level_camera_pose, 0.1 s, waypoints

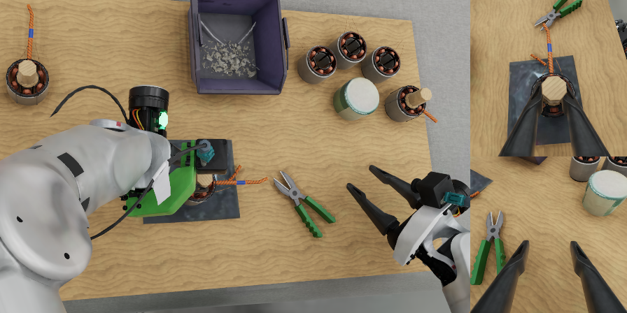R 398 647 132, -52 51 69, 80 0 60, 40. L 172 629 117, 79 61 -1, -1 0 -100, 18. Camera 712, 31 93 21, 95 -32 0
R600662283448551569580500560040 L543657279579561499499500400018

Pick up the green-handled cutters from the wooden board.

R597662281445550567577500563041 L543658279579561499499499400005
